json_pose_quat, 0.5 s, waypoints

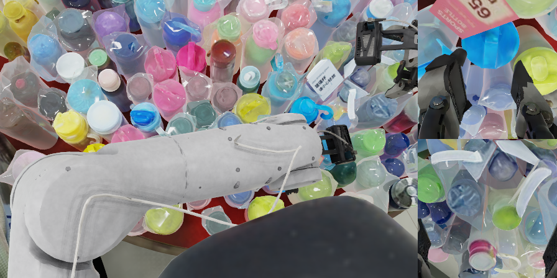R 372 -389 296, 9 19 -98, 90 -44 0, 107. L 259 -162 195, -1 -17 -99, -100 10 0, 38. Camera 194 21 1049, 20 -7 -98, -31 -95 0
{"right": {"position": [0.372, -0.389, 0.296], "rotation": [0.058, -0.844, -0.526, -0.089], "gripper": 0.107}, "left": {"position": [0.259, -0.162, 0.195], "rotation": [0.062, 0.668, -0.739, 0.058], "gripper": 0.038}}

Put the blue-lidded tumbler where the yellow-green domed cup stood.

{"right": {"position": [0.372, -0.389, 0.295]}, "left": {"position": [0.259, -0.162, 0.148], "rotation": [0.062, 0.668, -0.740, 0.057], "gripper": 0.037}}
